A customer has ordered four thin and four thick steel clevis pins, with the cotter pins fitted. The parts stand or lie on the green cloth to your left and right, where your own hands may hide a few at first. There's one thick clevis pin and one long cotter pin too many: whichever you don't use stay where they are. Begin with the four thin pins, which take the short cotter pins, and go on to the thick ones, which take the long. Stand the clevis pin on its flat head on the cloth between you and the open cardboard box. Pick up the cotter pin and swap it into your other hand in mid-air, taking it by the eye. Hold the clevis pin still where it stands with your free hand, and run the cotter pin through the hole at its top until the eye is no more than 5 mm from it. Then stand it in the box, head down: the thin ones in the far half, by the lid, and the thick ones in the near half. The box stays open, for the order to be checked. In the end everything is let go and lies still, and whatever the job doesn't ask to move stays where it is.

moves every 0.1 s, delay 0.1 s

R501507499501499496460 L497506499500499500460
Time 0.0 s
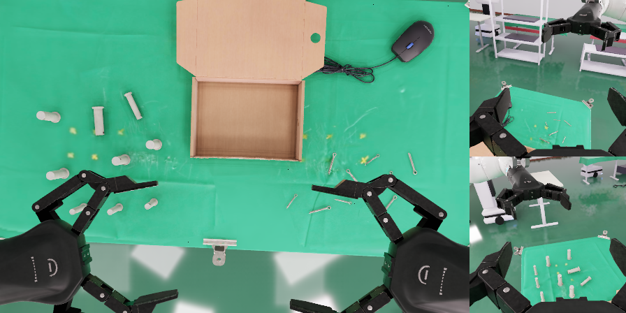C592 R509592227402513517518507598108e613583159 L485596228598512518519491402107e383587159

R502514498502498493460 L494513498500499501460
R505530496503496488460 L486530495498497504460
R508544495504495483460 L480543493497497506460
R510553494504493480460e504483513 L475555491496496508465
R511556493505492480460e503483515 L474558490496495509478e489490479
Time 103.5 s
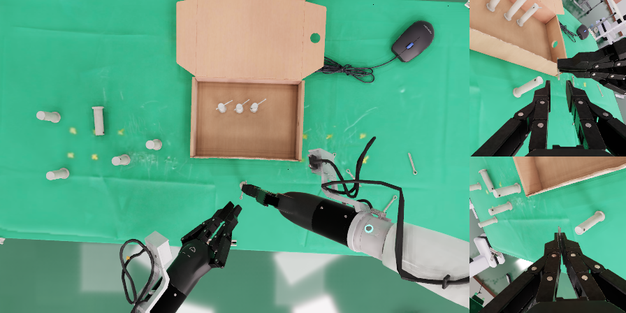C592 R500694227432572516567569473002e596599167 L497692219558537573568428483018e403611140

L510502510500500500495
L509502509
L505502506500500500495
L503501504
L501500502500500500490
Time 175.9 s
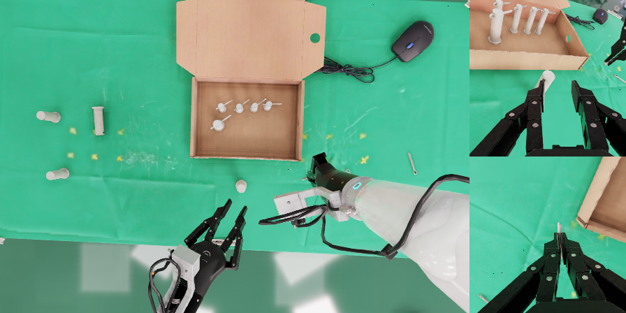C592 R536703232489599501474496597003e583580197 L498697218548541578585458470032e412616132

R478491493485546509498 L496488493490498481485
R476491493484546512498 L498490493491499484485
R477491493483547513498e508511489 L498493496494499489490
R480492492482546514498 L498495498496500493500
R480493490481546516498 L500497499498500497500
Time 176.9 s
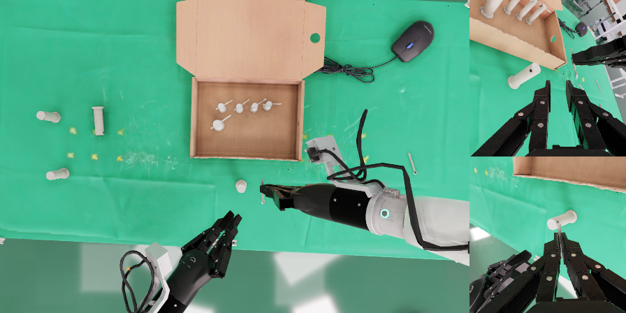C592 R509692226437577505577563502003e596591178 L497692214558537573568428483019e403612137

R479503492492523508498
R487510495496512503498
R495507500498505501498
R496501500
hold
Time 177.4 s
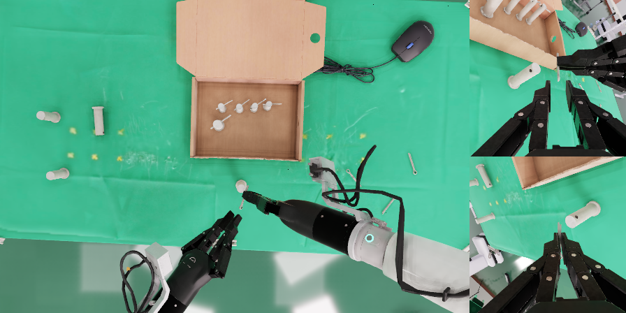C592 R501694224432572516567569473003e599597166 L497692214557537573568428483019e403612137

hold
hold
L504502504500500500493
L508503508500500500493
L509503510
L507502510
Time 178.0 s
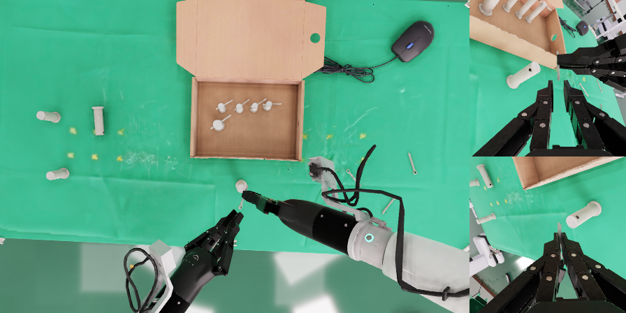C592 R500694224432572516567569473003e599597166 L498693215557537573568428484013e404612137

L504501506
L502499504
L501500503500500500488
L500500503501500500488
L500499502501500500495
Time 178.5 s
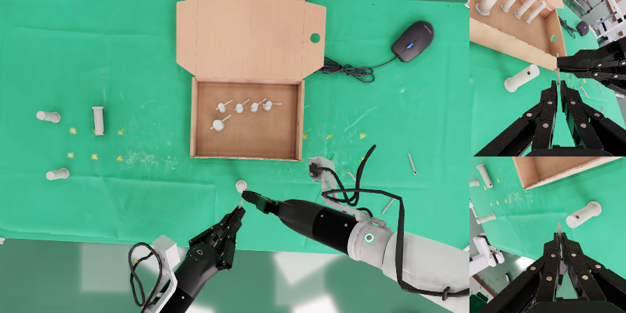C592 R501694224432572516567569473003e599597166 L500694217558537573568428484004e406613139

L500498502
hold
hold
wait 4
R500500499500500500514
R500500499500500500510
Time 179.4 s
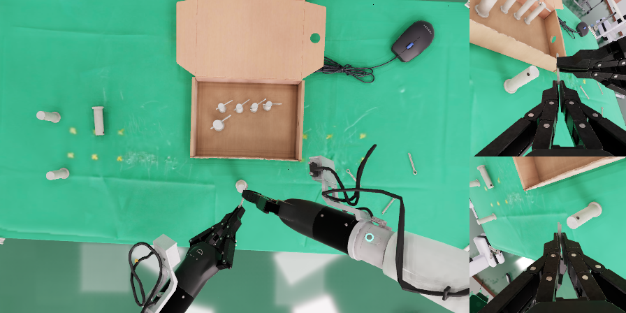C592 R500694224432571516567570473004e599597166 L500694217557537573568428483003e406613139

R501501499500500500506
L500502498
L500502498
L500501498
R506494500501500501500 L501501499
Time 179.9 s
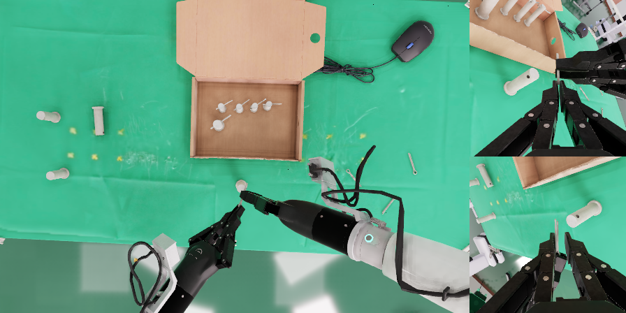C592 R500694223432571516567570473012e599597166 L500693218557537573568428483003e406613139

R511488498501500503500
R516493495507496502500
R517501493512491500500
R512517491520486495500 L495503498504505505498
R505527494529481491500 L490505497509510510498
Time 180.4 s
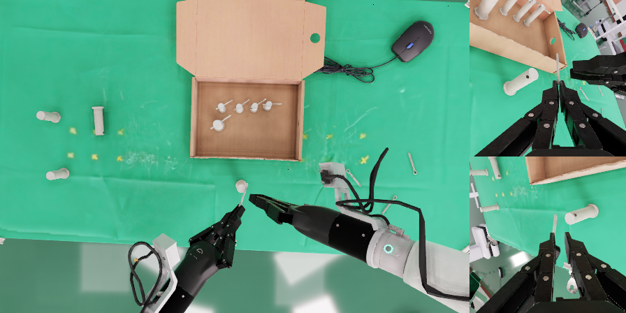C592 R506691223429568520568573493012e602597159 L500694217558537573568429481003e406613139

R499532492534477487529 L477507499517517518498
R495531492536476485529 L469508499522522523498
R490531495538476482519 L463511499526527527498
R487533497537478481505 L462511500528530528498
R479526503529485484500 L466511503522525523498
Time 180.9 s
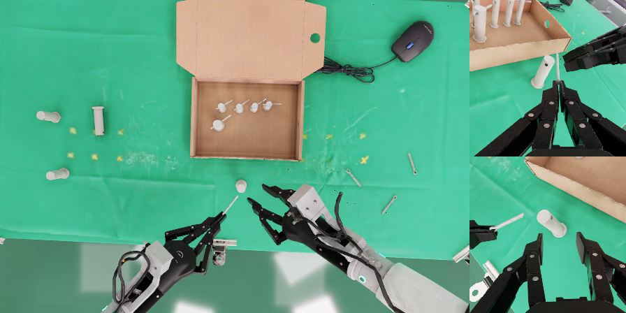C592 R506706223436568536569531565040e596605146 L489699212570538560571470436003e400609147

R475521512523492487500 L471510505516520518498
R476511510513497494500 L486509505509514511498
R483504505504502500500 L496508508505508506498
R494501504502502501481 L504502506502504502498
R497500502501501500481 L505499503
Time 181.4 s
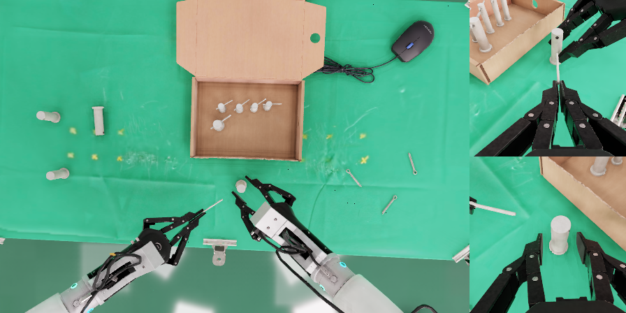C592 R499714227442565549564500577038e585613138 L479705213575545548554500416003e398605155

R498501499499501501465 L502499502
R498500500501499500475
R500499502500501500483
R498499500499500500482
R500499500501498499482
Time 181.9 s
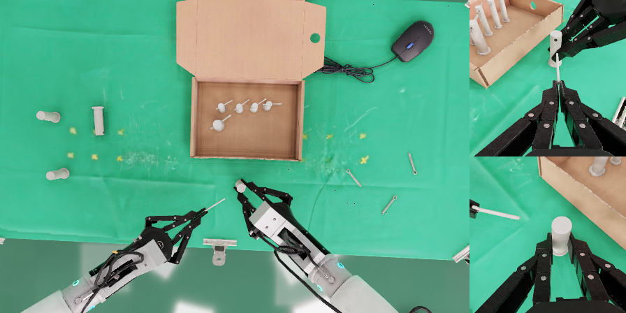C592 R498714226442565549566501576018e584614137 L480705214575545548554500416003e398605156

R503500503
R501501501
R498501498
R498500499
hold
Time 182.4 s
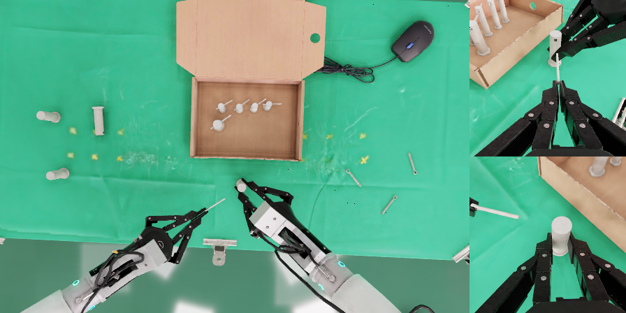C592 R498714227442565549565500576018e584614138 L480705214575545548553500415003e398605156

hold
hold
hold
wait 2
L503500503
L507500506500501500498
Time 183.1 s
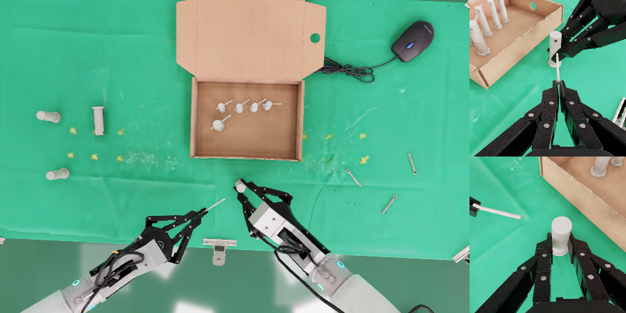C592 R498714227442565549565500576018e584614138 L480705214575545548553500415003e399605156

L511500509501503499498
L513500512501504499498
L513498510
L510496507
L503499503
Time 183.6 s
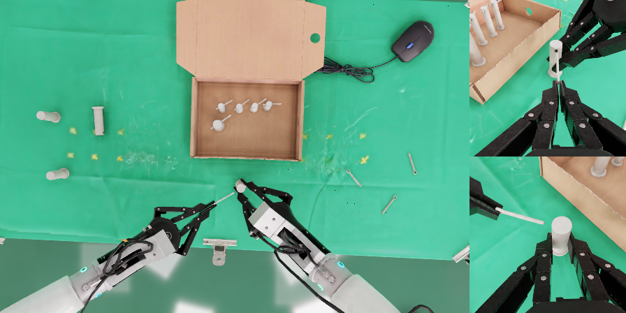C592 R498714227442565549565500576018e584614138 L485705218578544545550500413003e402607160

L501500501
hold
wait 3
L500501501
hold
L501500501
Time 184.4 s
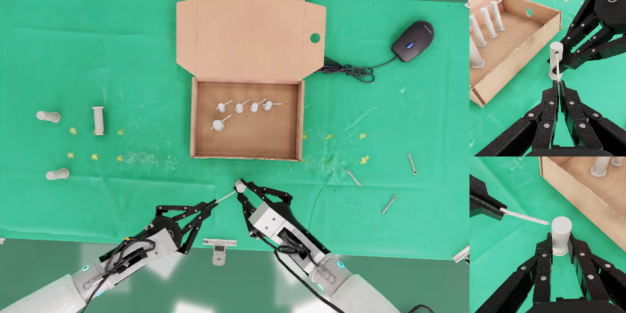C592 R498714227442565549565500576018e584614138 L486705218578545545550500413003e402607161

hold
L501500501
L501500501
L502500501
hold
L501500502
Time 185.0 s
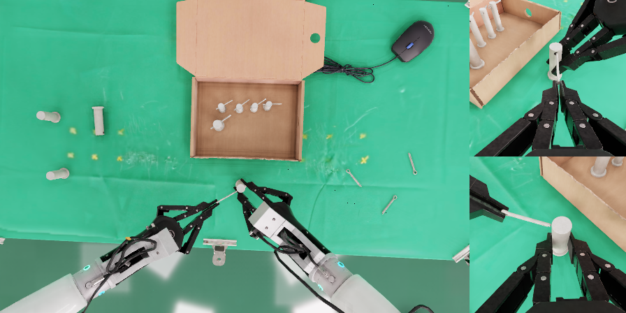C592 R498714227442565549565500576018e584614138 L486705218578544545550500413003e403607161

L501500502
L501500502
L501499503
L501499503
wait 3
L498499500
L496499500
L496499499
